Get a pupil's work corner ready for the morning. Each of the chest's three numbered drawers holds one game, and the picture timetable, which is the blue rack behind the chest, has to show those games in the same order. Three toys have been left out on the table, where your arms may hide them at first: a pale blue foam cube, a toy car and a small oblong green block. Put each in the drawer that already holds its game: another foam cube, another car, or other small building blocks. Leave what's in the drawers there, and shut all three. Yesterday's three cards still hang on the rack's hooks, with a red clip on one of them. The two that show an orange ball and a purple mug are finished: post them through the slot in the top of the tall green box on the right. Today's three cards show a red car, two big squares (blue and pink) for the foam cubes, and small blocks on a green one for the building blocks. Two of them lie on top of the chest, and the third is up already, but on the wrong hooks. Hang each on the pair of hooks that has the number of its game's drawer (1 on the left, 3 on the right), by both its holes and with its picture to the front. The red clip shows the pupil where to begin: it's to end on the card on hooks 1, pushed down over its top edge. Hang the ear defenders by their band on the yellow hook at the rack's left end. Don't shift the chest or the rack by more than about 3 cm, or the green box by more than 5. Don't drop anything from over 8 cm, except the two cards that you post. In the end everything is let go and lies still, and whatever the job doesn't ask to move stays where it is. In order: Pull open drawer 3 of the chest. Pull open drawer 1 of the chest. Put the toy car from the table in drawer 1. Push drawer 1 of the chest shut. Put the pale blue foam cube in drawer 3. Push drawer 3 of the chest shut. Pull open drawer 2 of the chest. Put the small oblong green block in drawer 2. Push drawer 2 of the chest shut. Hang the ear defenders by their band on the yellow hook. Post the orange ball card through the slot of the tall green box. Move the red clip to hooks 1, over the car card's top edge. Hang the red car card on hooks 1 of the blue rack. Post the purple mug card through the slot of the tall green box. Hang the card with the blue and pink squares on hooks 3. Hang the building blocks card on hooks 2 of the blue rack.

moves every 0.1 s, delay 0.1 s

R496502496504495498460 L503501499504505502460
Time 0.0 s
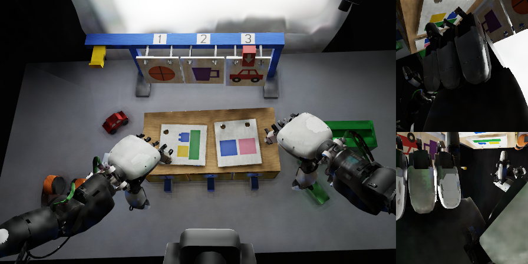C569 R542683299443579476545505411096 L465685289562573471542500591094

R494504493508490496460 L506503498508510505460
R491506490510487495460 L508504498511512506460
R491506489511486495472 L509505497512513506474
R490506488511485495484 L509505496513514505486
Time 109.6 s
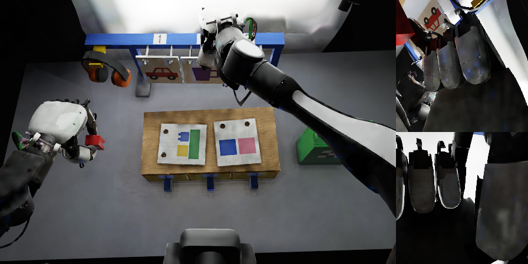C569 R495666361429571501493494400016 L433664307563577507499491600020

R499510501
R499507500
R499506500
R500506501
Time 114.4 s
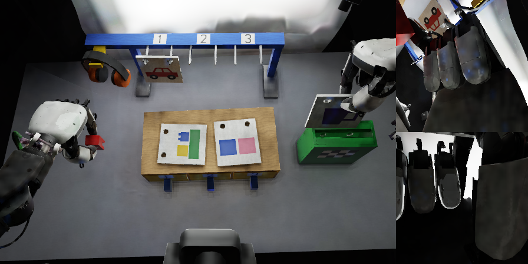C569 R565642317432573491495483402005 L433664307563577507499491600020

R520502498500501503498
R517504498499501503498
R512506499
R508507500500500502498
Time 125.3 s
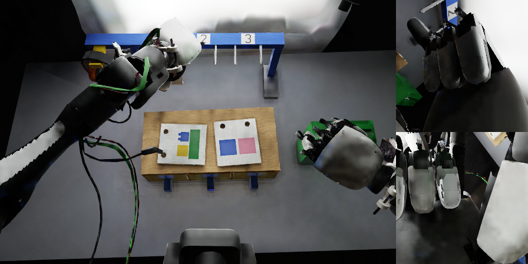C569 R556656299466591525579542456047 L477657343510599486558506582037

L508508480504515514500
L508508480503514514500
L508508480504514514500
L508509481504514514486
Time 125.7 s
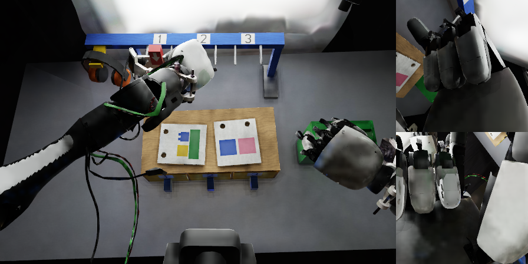C569 R556656299466591525579542456047 L479659337490599492569513571037

L508510480503514514486
R496505504499497499500 L508510480503514514491
R492510508498494499500 L509510480503515514500
R488514515499491499500 L509511479503515514500
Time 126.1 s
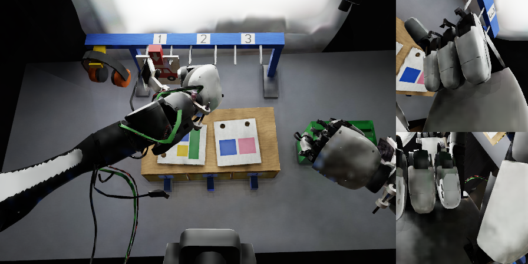C569 R554657299465591522581541459047 L481662331469595502578524558027

R484518520499490499500 L509512479503515514500
R481519524499490498500 L508512479502515515500
R479518525499491498500 L507512478502515515500
R478516525499492497500 L507512478502515514500
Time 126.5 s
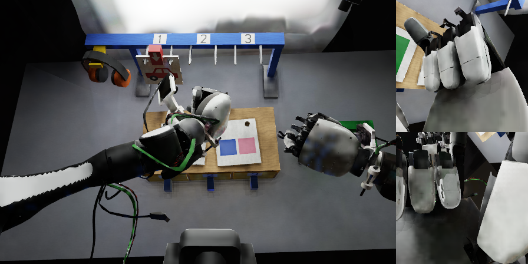C569 R548664305465593514588538471047 L483666324452586514581539543027

R477516524498492495500 L507513478502515514500
R475515524498492494500 L506513479502515514500
R474514525498492495500 L507513478501515514500
R473513524497491495500 L506512478501514514500
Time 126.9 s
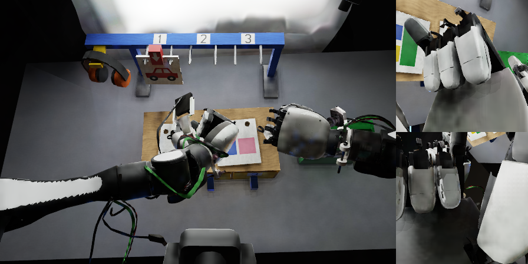C569 R539671313471596505594529480047 L485671317439574528579554529027

R472513523497491494500 L506511479501515514500
R471511524497490493500 L507511479501515514500
R470511523497490493500 L506511479502515514500
R471508523498491494500 L507509480502514513500
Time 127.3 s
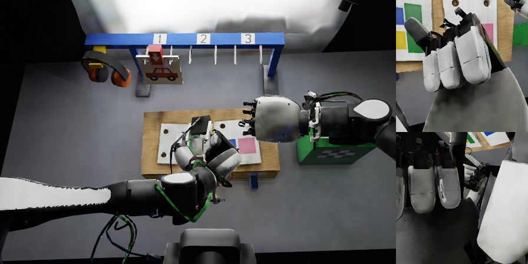C569 R530677320481598496598518492047 L487675310433560543571568515027

R475507519497493494500 L506508482500512510500
R479505515498494495500 L505506486500510508500
R487502510499497498500 L503503492500505505500
R490502507499498498500 L503503493500504504500
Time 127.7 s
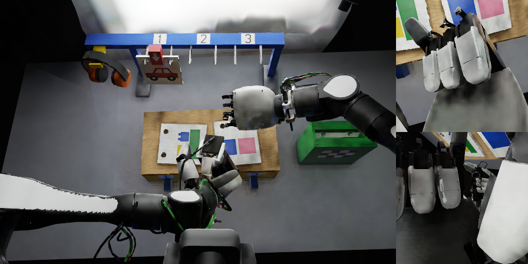C569 R521680327490599490599510501047 L488677304432550554562578506027

R491503507499498497500 L503502493501506504500
R491502508499498497500 L503503493501506504500
R490501506499498498500 L502503493500504503500
R491501505499497498500 L502502495500503503500
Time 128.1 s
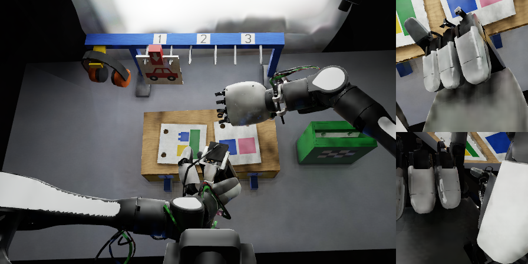C569 R519681329494599489600506502047 L489678302434546559559581503027

R493502505 L502501495500504503500
R493502505500499498500 L502501495501504503500
R494502504499499498500 L502502495500503502500
R495500503 L502501496
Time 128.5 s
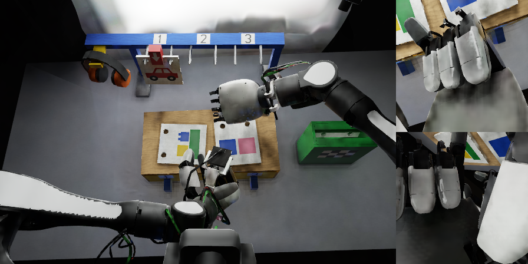C569 R517682331497599487600504504047 L489678301434543562556583501027

R498499502 L501500498
hold
hold
R495507503500499498500 L503502493501507505500
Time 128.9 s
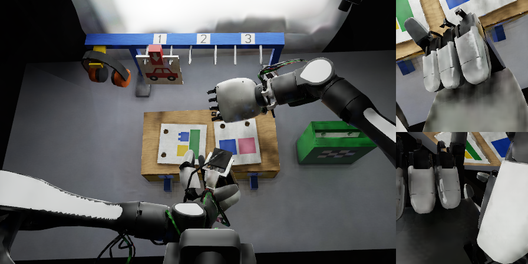C569 R516682332497599487600503505047 L490678300435543563555583501027

R491515506499498496500 L506504486502513511500
R491517505499498497500 L507507480502515513500
R494517502 L508506479501516512500
R498515500 L508505480501517512500
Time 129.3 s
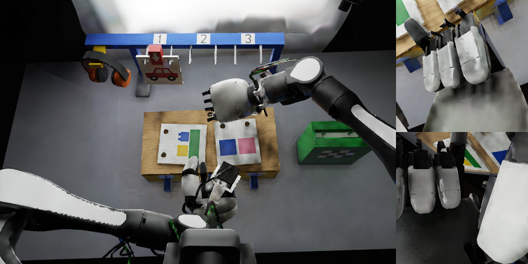C569 R513687333501599486600500508047 L492680295443530576540591494027

R501515501 L507505481502516512500
R501509501 L507506481502515512500
R501504501 L507506482502515511500
R500503500 L504504488501510507500
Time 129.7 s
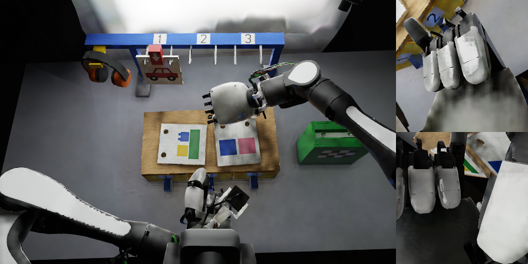C569 R514690333500599486600501507047 L495681289455520587524597491027

R500503500 L502504490500508506500
R500503500 L503504491501508507500
R500503500 L502505490501508506500
R500503500 L503504492501507505500
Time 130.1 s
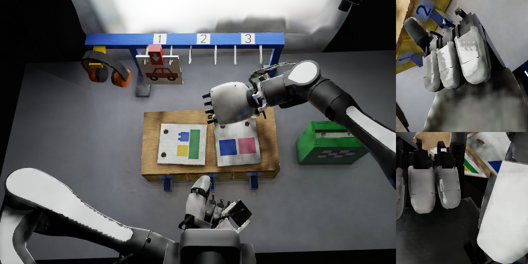C569 R514690334500599486600501507047 L496683285465515592514599490027

R500503500 L501504493501506505500
R500502500 L501504494501506505500
R500502500 L501505493500506505500
R500502500 L501504494500505504500
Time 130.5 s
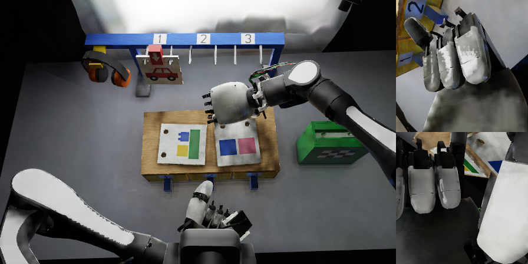C569 R514690334500599485600501507047 L496685283472511596505599490027

R500502500 L500502497501502502500
R500502500
R500502500
R500502500
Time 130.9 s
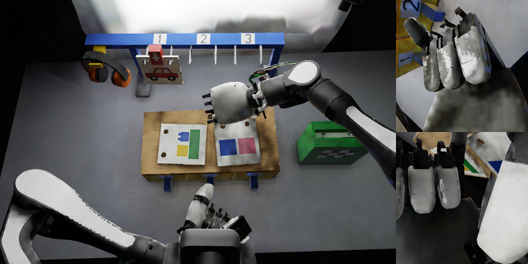C569 R514690334500599485600501507047 L497685282475510596502600491027

R500502500
R500502500
R500502500
R500502500
R500502500
R500502500
R500502500
R500502500
R500502500
R501499494498500499500
R501497487496500499500
R503498481495500499500
R502498473493499500500
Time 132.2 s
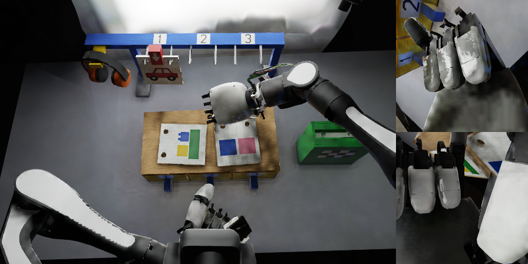C569 R514690331502599484600499505047 L497685282475509596502600491027

R501498480495499501500
R501498482
R502499482
R501499480
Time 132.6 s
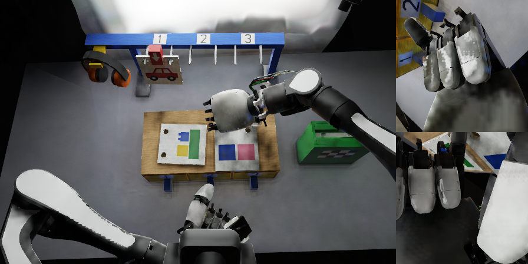C569 R514690326501598481600500505047 L497685282475509596502600491027

R501499485
R501499487
R501499487
R501499485
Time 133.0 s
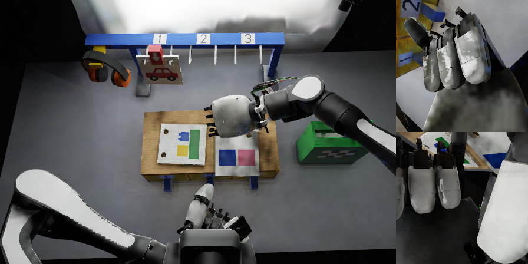C569 R515690323501598481600500505047 L497685282475509596502600491027

R501499485
R501499485
R501499487
R500500490
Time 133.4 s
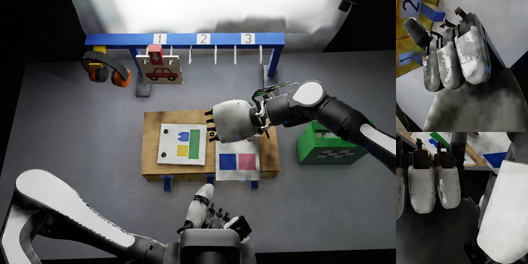C569 R515690321501598481600500505047 L497685282475509596502600491027

R500500492
R500500493
R500500493
R500500493
R500500494
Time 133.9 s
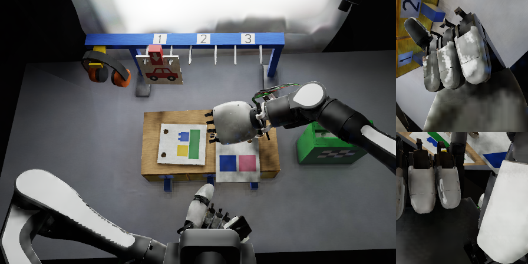C569 R515689320501598481600500505047 L497685282475509596502600491027

R500500496
R500500497
hold
hold
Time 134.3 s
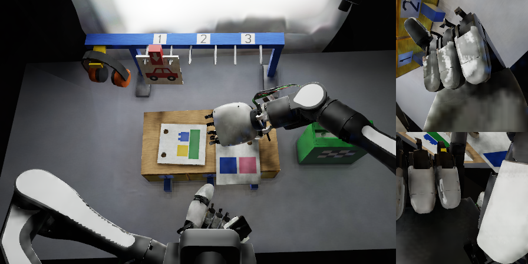C569 R515689318501598479600501506047 L497685282475509596502600491027

hold
hold
hold
R500489504 L510505497499501500500
R500479507 L520509494499502500500
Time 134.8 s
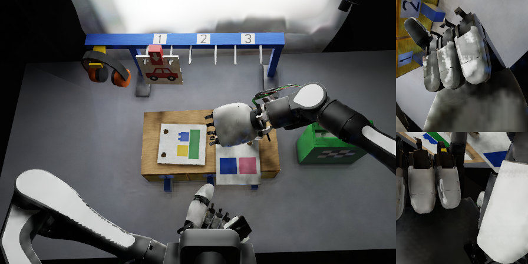C569 R515689317502597477600499506047 L497686282475509597502600491027

R505472507502506504500 L531511496499504500500
R511469506502514508500 L535512500500505500500
R521476500501519509500 L535512502501504500500
R524481498502521509500 L534512502
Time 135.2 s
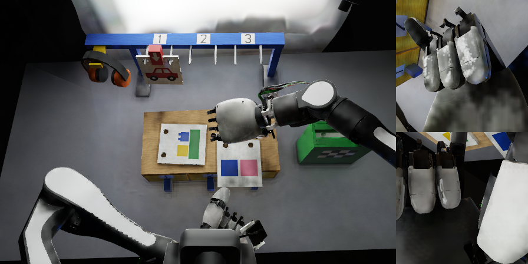C569 R517682317495597476600505498047 L507690280480510597501599490027

R524484495502521507500 L523508508
R523485493501521507500 L512503516
R523484493501521507475 L502500521
R524485494500522505475 L498499522
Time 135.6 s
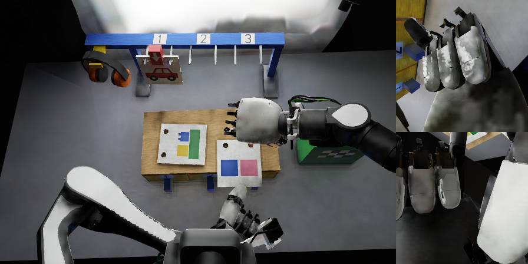C569 R525676312477595480594516469044 L515692284482510598501600490027

R524485494500522504483 L497500520
R523485494500522504494 L498500519
R523484493499522503500 L498499513501500500475
R524484492498522503500 L498499507501500500475
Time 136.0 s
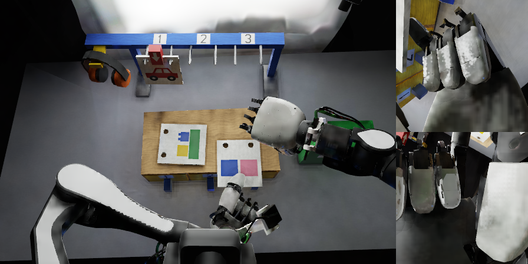C569 R532672309467593485582521447027 L515692290482509598501600491021

R524482493498522504500 L499500502500500500486
R525482493497522504500
R527482492496521504500
R528482490495521504500
